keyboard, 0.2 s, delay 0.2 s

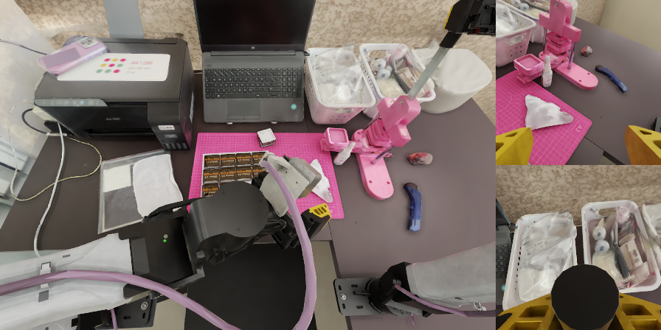R 413 192 426, 4 58 82, 100 -1 -4, 24. L 106 328 121, 83 30 47, 54 -22 -81, 65. Camera 562, 1 88 48, 100 -2 0

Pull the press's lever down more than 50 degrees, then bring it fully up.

R> a3 s27 i6 x3
